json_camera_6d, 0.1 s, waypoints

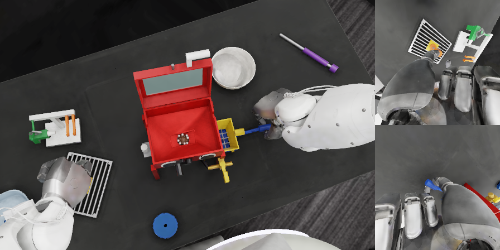R 204 10 970, 14 45 88, 17 87 -47, 14, tips -48 -84 194, -44 -103 195, -24 -75 100, -4 -78 94, 14 -85 84. L -273 120 854, -44 -4 90, 36 -92 14, 32, tips -47 76 198, -46 118 198, -22 76 100, -2 78 94, 15 87 84. Camera 964, 0 -31 -95
{"right": {"position": [0.204, 0.010, 0.970], "rotation": [0.976, -0.212, -0.041, 0.168, 0.865, -0.472], "gripper": 0.014, "thumb": [-0.048, -0.084, 0.194], "index": [-0.044, -0.103, 0.195], "middle": [-0.024, -0.075, 0.100], "ring": [-0.004, -0.078, 0.094], "little": [0.014, -0.085, 0.084]}, "left": {"position": [-0.273, 0.120, 0.854], "rotation": [-0.822, -0.389, -0.415, 0.364, -0.921, 0.141], "gripper": 0.032, "thumb": [-0.047, 0.076, 0.198], "index": [-0.046, 0.118, 0.198], "middle": [-0.022, 0.076, 0.100], "ring": [-0.002, 0.078, 0.094], "little": [0.015, 0.087, 0.084]}}

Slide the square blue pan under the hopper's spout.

{"right": {"position": [0.179, 0.015, 0.968], "rotation": [0.976, -0.213, -0.040, 0.170, 0.865, -0.473], "gripper": 0.000, "thumb": [-0.048, -0.084, 0.195], "index": [-0.044, -0.103, 0.195], "middle": [-0.024, -0.075, 0.100], "ring": [-0.004, -0.078, 0.094], "little": [0.014, -0.085, 0.084]}, "left": {"position": [-0.273, 0.120, 0.854], "rotation": [-0.822, -0.389, -0.416, 0.364, -0.920, 0.142], "gripper": 0.035, "thumb": [-0.047, 0.077, 0.198], "index": [-0.046, 0.117, 0.198], "middle": [-0.022, 0.076, 0.100], "ring": [-0.002, 0.078, 0.094], "little": [0.015, 0.087, 0.084]}}
